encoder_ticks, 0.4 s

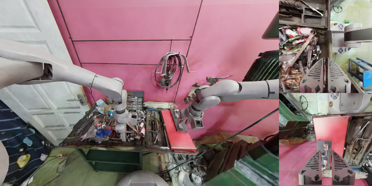R joints 88 -74 -157 -129 -39 23 56, 460 -309 138, 33 -8 -94, 10 99 -5, 45. L joints -62 39 126 -124 -68 60 -27, 361 133 93, -10 0 -100, -100 2 9, 16. Base. Camera 46 24 649, 86 1 -50, 1 -100 0
3047,1205,259,581,1600,2308,2683,45,1346,2494,3478,636,1277,2736,1738,16,0,0,2048

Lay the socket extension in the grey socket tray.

3047,1205,259,581,1600,2308,2683,46,1302,2478,3482,628,1229,2736,1739,4,0,0,2048
